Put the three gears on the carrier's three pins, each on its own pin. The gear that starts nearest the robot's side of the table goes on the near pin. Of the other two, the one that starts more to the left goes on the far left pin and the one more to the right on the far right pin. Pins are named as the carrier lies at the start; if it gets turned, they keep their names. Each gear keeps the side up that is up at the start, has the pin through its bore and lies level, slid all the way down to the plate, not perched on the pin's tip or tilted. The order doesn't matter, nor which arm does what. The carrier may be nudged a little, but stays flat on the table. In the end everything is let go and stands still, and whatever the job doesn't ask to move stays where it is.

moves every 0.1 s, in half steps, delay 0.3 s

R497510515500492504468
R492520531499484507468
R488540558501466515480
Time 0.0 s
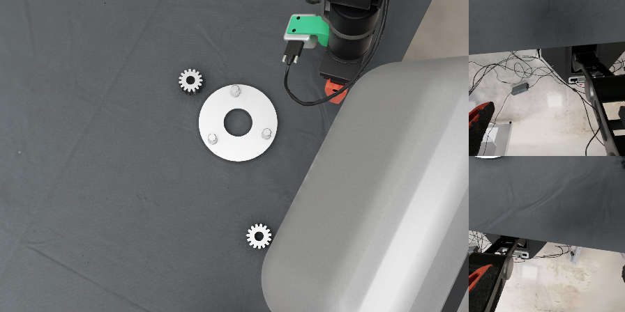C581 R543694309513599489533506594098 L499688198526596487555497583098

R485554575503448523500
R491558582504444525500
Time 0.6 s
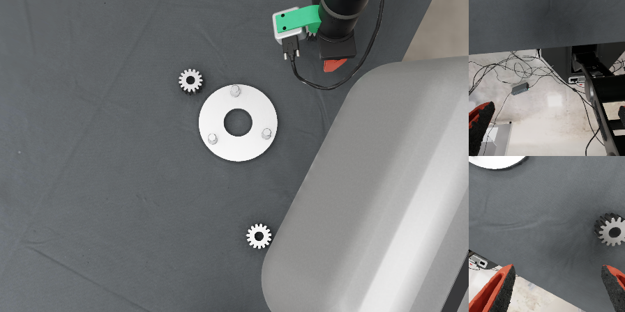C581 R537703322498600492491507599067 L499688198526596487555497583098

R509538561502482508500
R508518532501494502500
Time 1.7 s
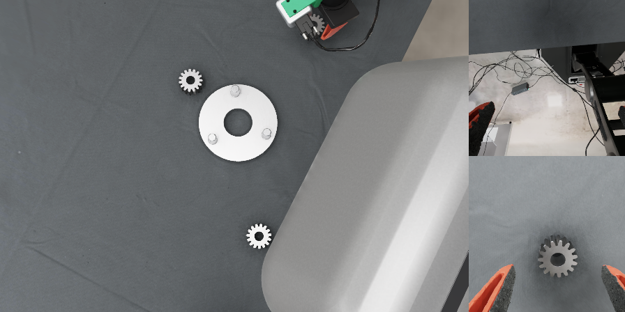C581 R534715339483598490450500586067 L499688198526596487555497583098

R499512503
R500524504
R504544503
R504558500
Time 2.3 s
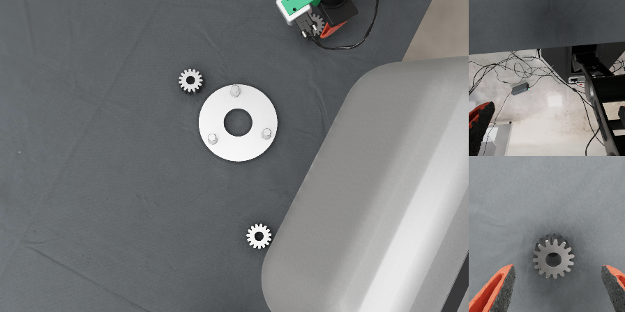C581 R534718341483598491451500587067 L499688198526596487555497583098

R504536491
R503522492
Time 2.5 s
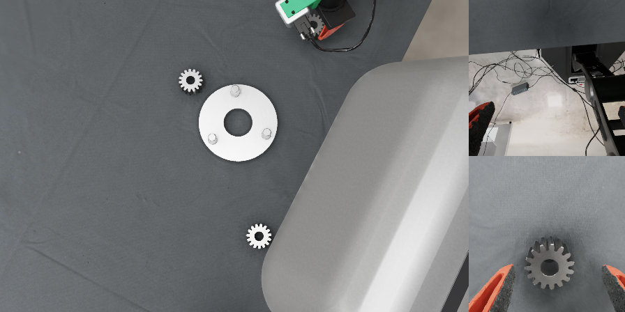C581 R535723342482598491451499587067 L499688198526596487555497583098

R501510493500498500460
R498504496500498500460
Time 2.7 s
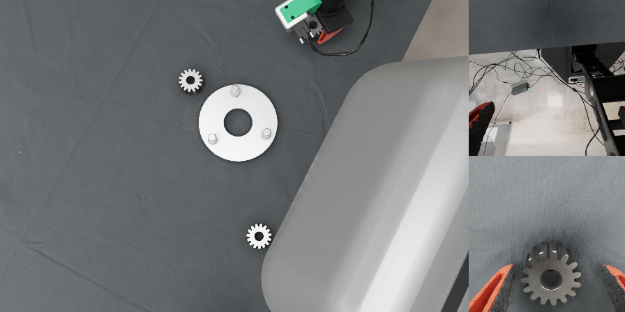C581 R535728342483598491451500587067 L499688198526596487555497583098

R497502495500498500460
R498500496500498500460
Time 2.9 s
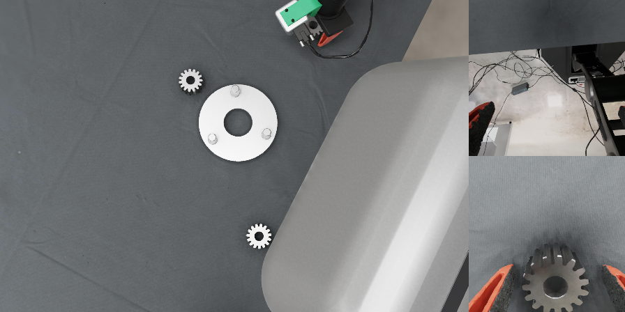C581 R535729341483598490451500587060 L499688198526596487555497583098

R497500495498498501460
R497500495498498501460
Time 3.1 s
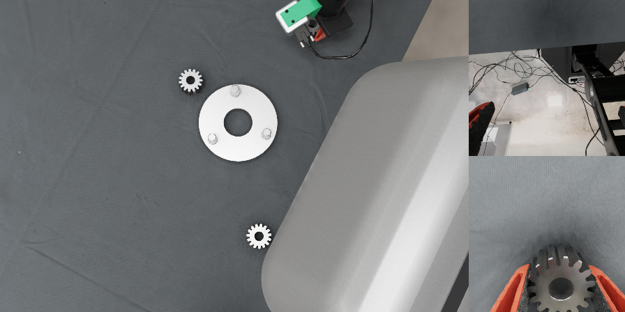C581 R535730341483598491451500587042 L499688198526596487555497583098

R498500496
hold
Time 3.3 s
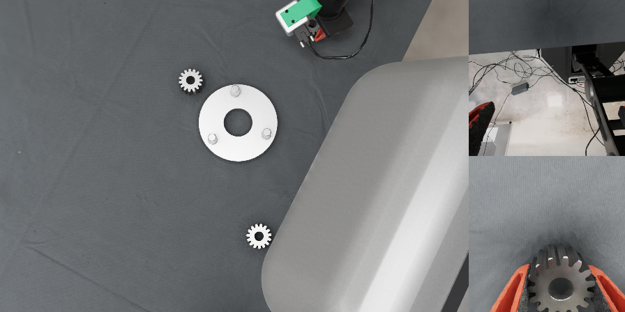C581 R535730341483598491450500587042 L499688198526596487555497583098

hold
hold
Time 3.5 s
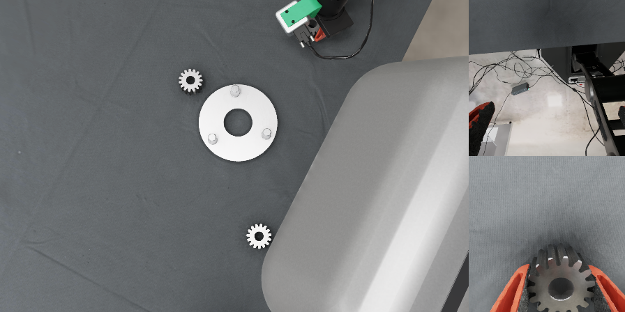C581 R535730341483598490450500587042 L499688198526596487555497583098

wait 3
R499482498
R496464497
R479438486
R462422479
R428438450
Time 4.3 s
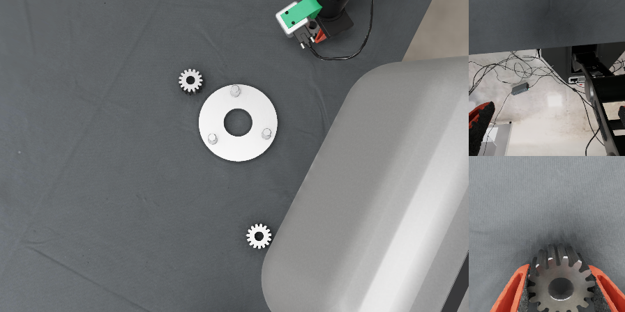C581 R535729340483598489450501587042 L499688198526596487555497583098

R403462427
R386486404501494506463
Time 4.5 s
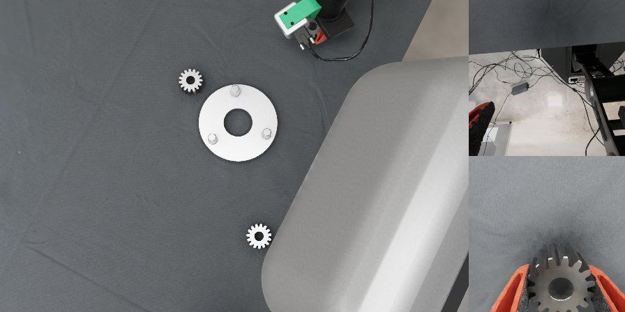C581 R535725338485598488449502586042 L499688198526596487555497583098

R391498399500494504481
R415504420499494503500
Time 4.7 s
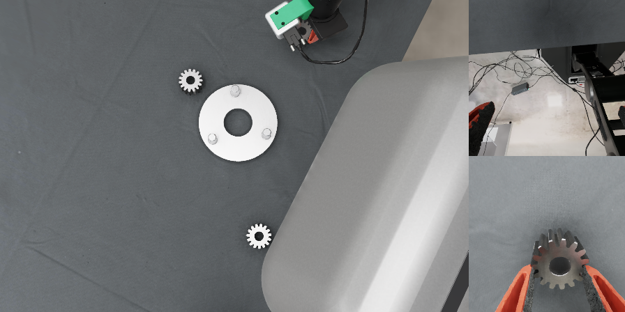C581 R529718334485598490452501588028 L499688198526596487555497583098

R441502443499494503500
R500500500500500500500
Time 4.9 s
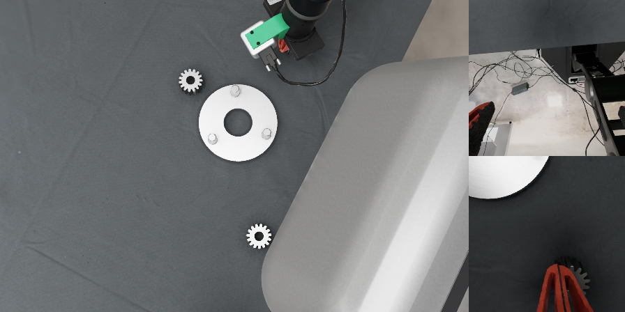C581 R519717325484598490452501588000 L499688198526596487555497583098

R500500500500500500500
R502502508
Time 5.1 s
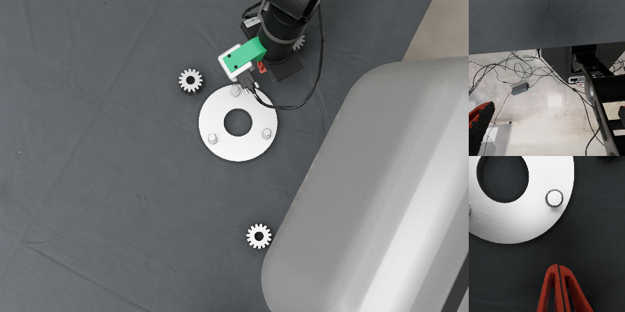C581 R512718317483598489450501587000 L499688198526596487555497583098

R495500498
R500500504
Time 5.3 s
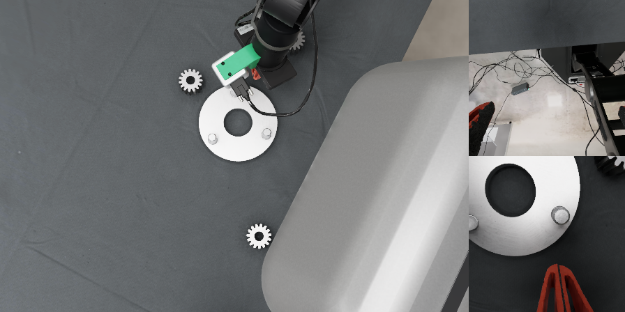C581 R510718315483598488449502586000 L499688198526596487555497583098

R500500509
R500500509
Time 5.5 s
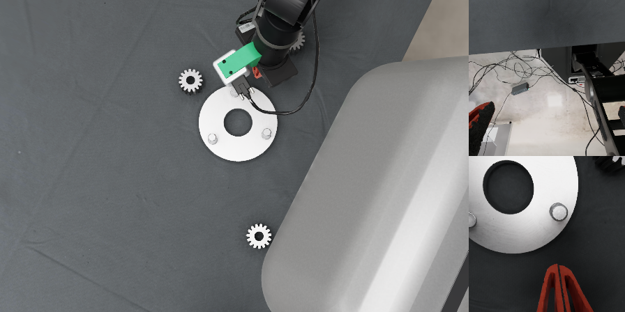C581 R511718316483598488449502586000 L499688198526596487555497583098

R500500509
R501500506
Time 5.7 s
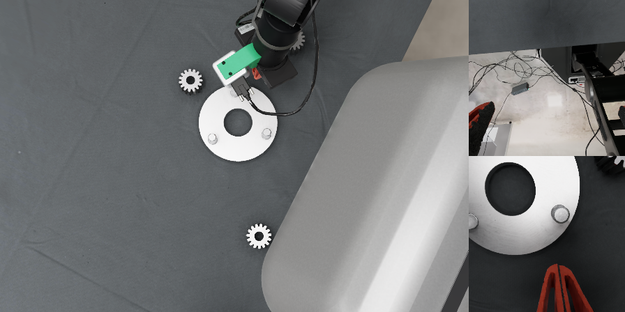C581 R510718316483598488449502586000 L499688198526596487555497583098

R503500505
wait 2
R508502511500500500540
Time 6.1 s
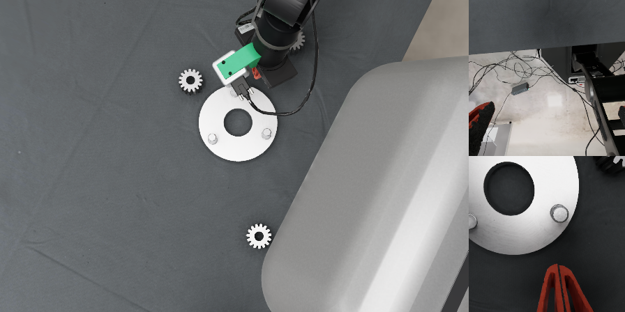C581 R510718316483598488449502586000 L499688198526596487555497583098

R517502520500500500540
R539504545502502499540
R555506562502502499537
R566506574502502499524
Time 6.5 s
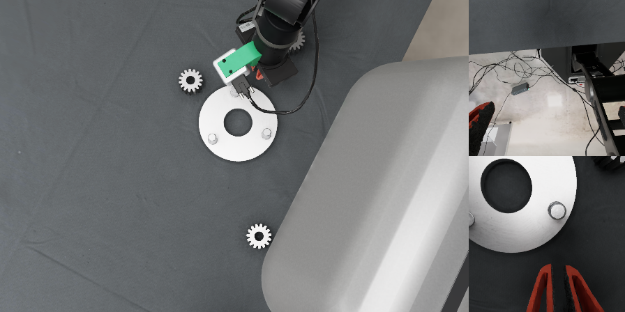C581 R511718316483598489450501586010 L499688198526596487555497583098

R569506579504504500511
R556504563504504498500
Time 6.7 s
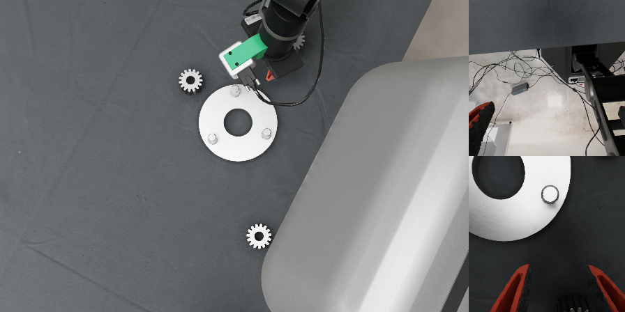C581 R514718321483598489449501586048 L499688198526596487555497583098

R544504545
R522502520
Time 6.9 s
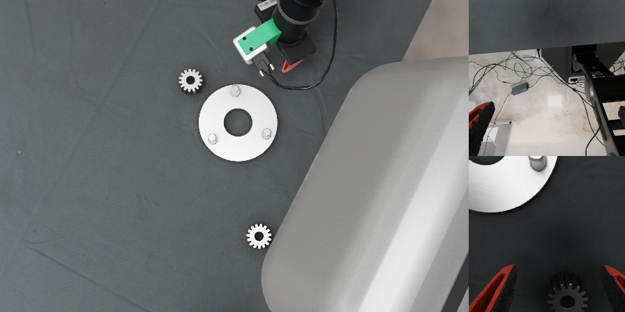C581 R519719327483598489449500586065 L499688198526596487555497583098

R510502506
hold
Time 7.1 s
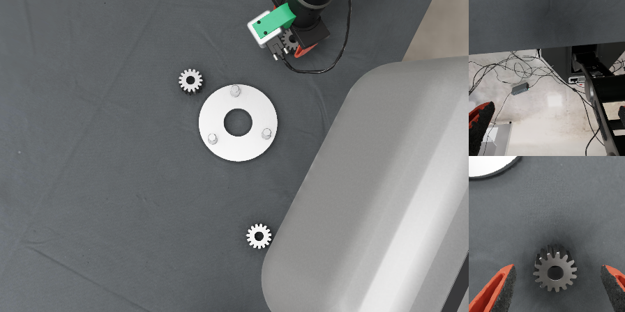C581 R524719333483598491450499586065 L499688198526596487555497583098

hold
hold
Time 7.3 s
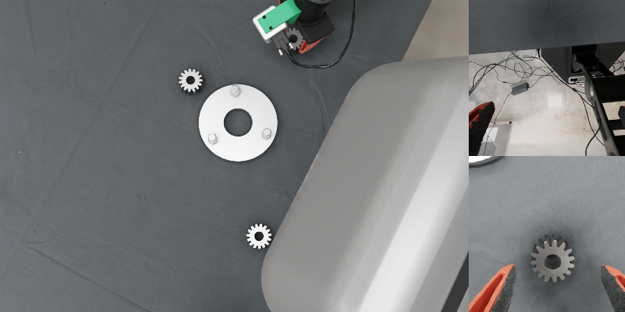C581 R526719335483598491450499587065 L499688198526596487555497583098

R501516497
R500530496
R502548495498500501500
R501556488
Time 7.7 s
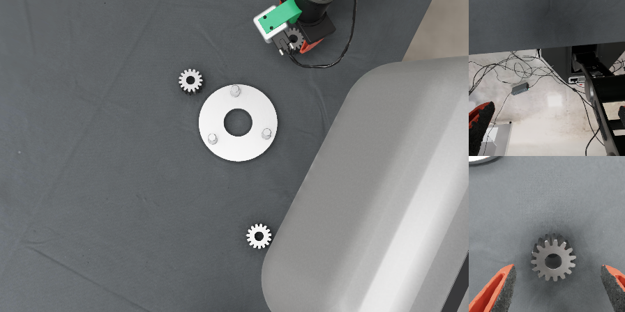C581 R526720335483598491450500587065 L499688198526596487555497583098

R504544491
R503528489
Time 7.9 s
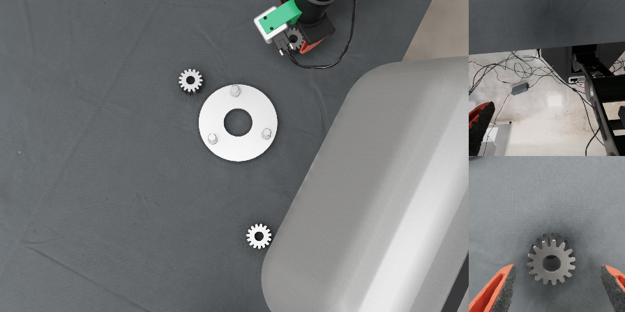C581 R526723335483598491451499587065 L499688198526596487555497583098

R499512494497498499460
R497504495498498501460
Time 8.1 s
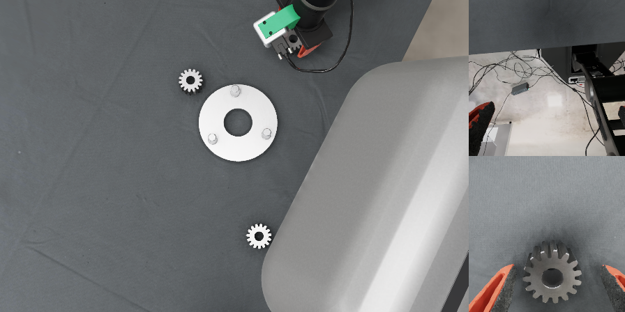C581 R526726335482598491451499587065 L499688198526596487555497583098

R496500497500498500460
R497500499500500500460
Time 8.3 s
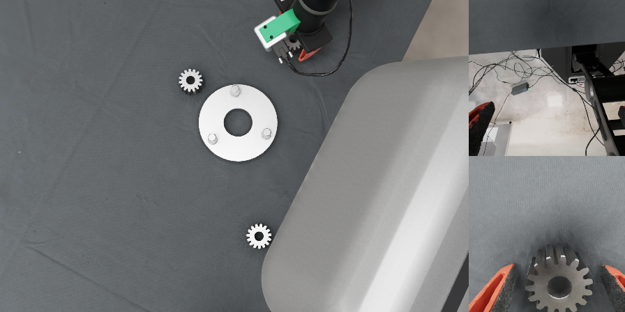C581 R527729334483598490451500587059 L499688198526596487555497583098

R496500497500500500460
R496500497500500500460
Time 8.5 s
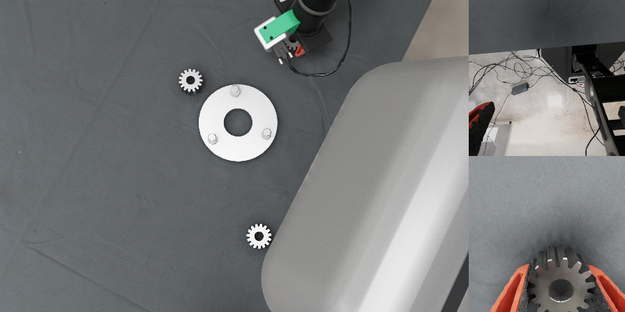C581 R527730334483598490450501587042 L499688198526596487555497583098

R496500497
hold
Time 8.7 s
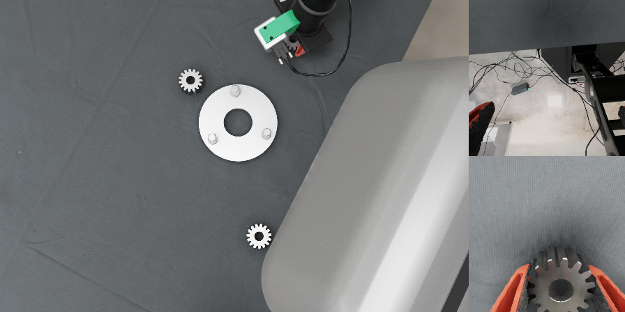C581 R527730334483598490450501587042 L499688198526596487555497583098

hold
hold
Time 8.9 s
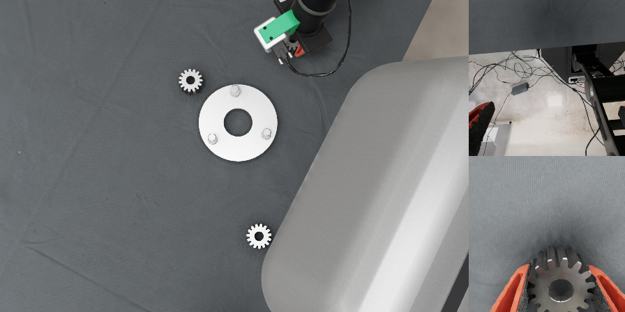C581 R526730334483598490450501587042 L499688198526596487555497583098

hold
R499486498
R499470498
R484448486
R466432479
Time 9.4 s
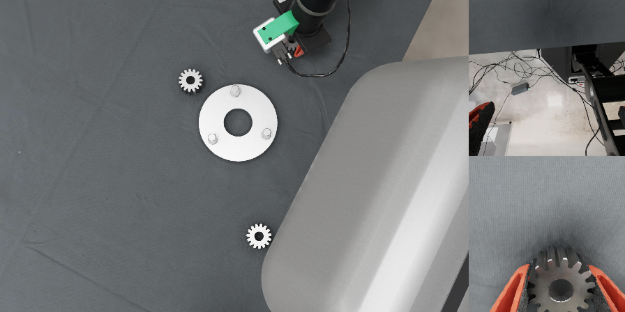C581 R526730334483598490450501587042 L499688198526596487555497583098

R436440457
R413454433501496506490
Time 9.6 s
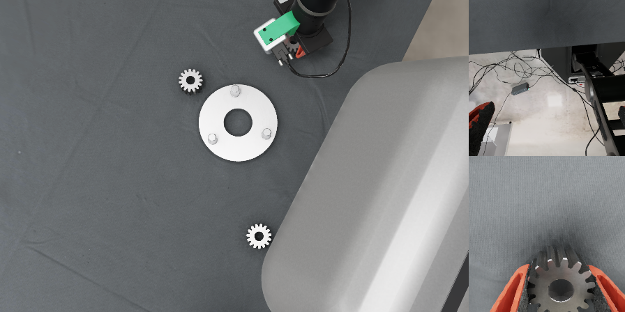C581 R527727333485598489450502587042 L499688198526596487555497583098

R397474412499494507490
R396486406498494505490
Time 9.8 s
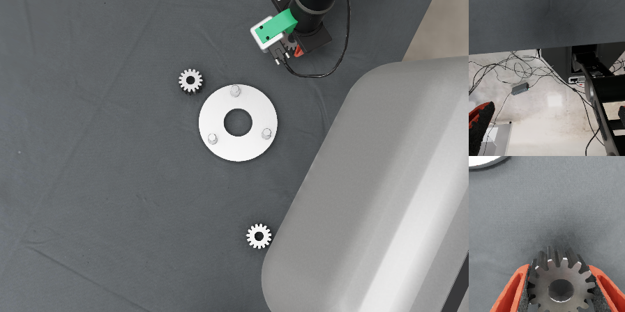C581 R524722331485598490452502588042 L499688198526596487555497583098

R416500422499494503490
R435506437497494504490
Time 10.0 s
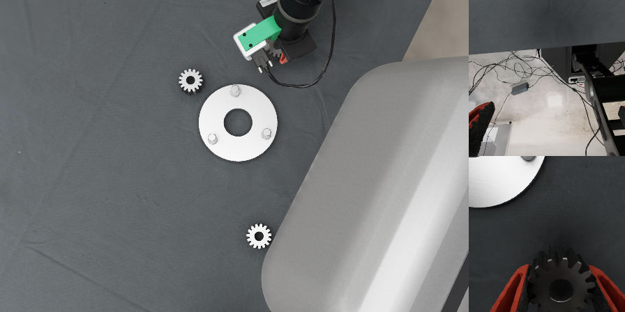C581 R519719327485598491452500588042 L499688198526596487555497583098

R465510464
R485512485
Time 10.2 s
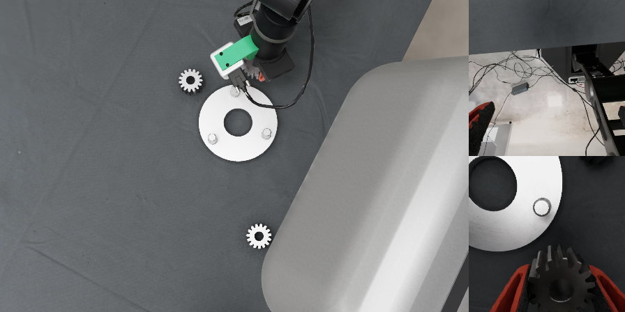C581 R508718317484598491452500587042 L499688198526596487555497583098

R496508497
hold
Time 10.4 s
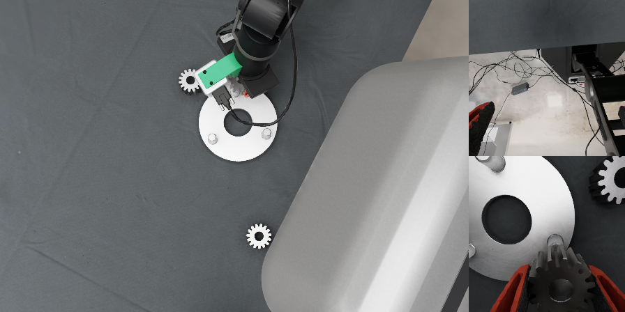C581 R504719312483598489450501587042 L499688198526596487555497583098

hold
hold
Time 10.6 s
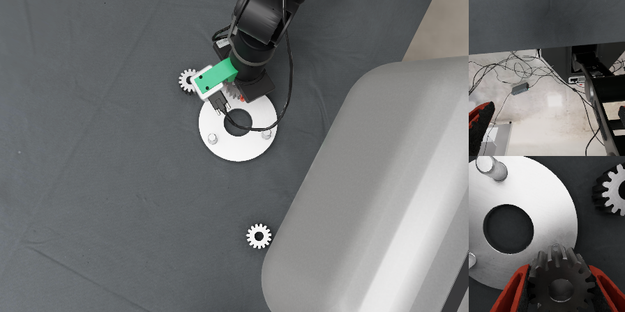C581 R502720311483598489450501586042 L499688198526596487555497583098

R498502501
R495504498
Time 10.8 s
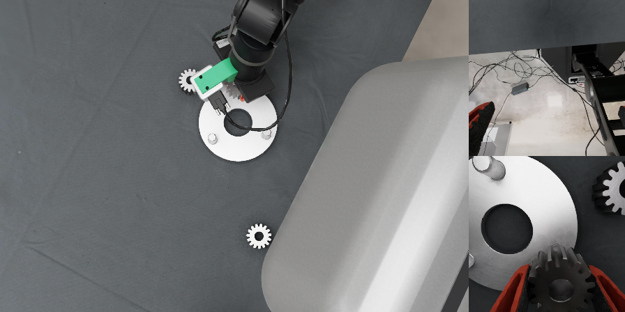C581 R502720311483598489450501587042 L499688198526596487555497583098

R496508497
R498508496
R502512499
R500512500
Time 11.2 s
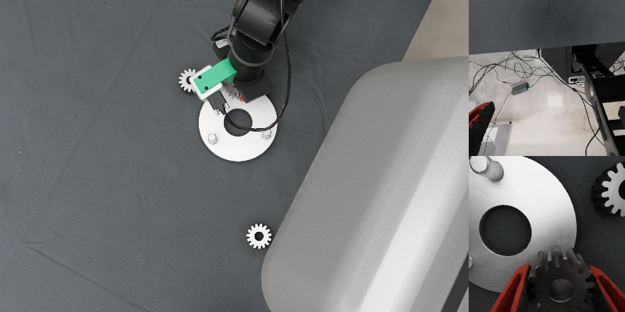C581 R501721311483598490450501587042 L499688198526596487555497583098

R500520500
R499524498
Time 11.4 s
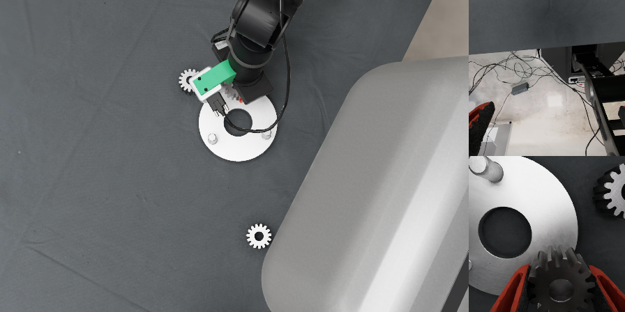C581 R501721311483598490450500587042 L499688198526596487555497583098

R501526497
R502524499
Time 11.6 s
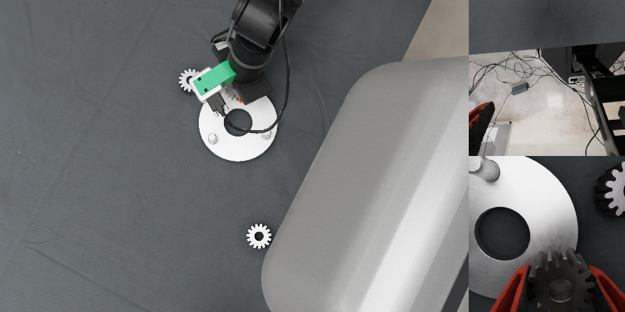C581 R501723311483598490451500587042 L499688198526596487555497583098

R502514499
R501506497
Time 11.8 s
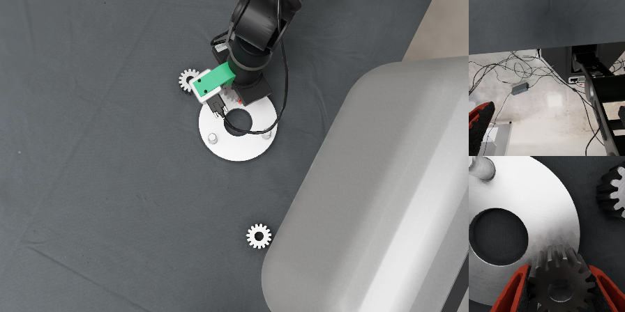C581 R501725311483598490450500587042 L499688198526596487555497583098

hold
hold
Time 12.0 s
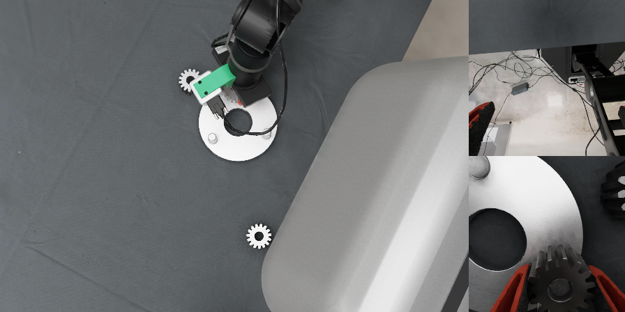C581 R501727311483598490450500587042 L499688198526596487555497583098

R499500498500498500514
R499500498500498500512
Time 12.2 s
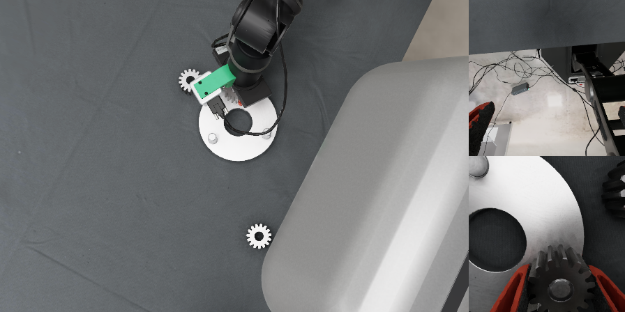C581 R501728311483598490451500587042 L499688198526596487555497583098

R500500500500500500511
hold
hold
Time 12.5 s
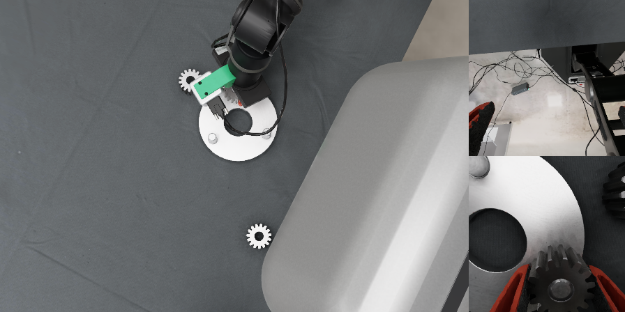C581 R501728311483598490450500587042 L499688198526596487555497583098

hold
hold
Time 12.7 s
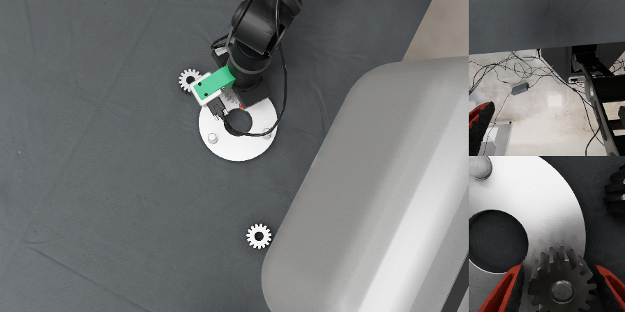C581 R501728311483598490450500586053 L499688198526596487555497583098

R498484501500500500513
R498468501500500500513
R482448505500510500508
